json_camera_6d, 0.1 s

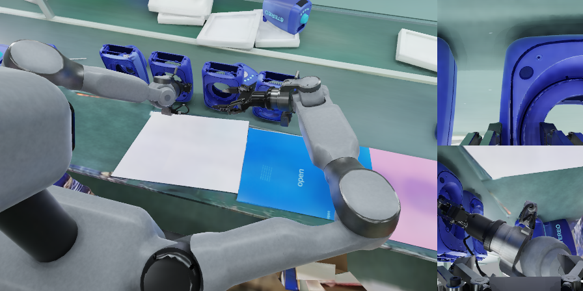R 1 -160 820, -87 -10 48, -40 71 -58, 87. L -143 -281 1097, 18 -36 92, -97 -21 11, 34. Camera 860, 1 -54 -84
{"right": {"position": [0.001, -0.160, 0.820], "rotation": [0.278, 0.696, 0.662, -0.400, 0.710, -0.579], "gripper": 0.087}, "left": {"position": [-0.143, -0.281, 1.097], "rotation": [-0.151, 0.911, 0.384, -0.973, -0.206, 0.107], "gripper": 0.034}}

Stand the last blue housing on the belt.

{"right": {"position": [0.001, -0.160, 0.820], "rotation": [0.278, 0.698, 0.660, -0.401, 0.709, -0.581], "gripper": 0.088}, "left": {"position": [-0.143, -0.278, 1.102], "rotation": [-0.148, 0.911, 0.386, -0.973, -0.205, 0.110], "gripper": 0.000}}
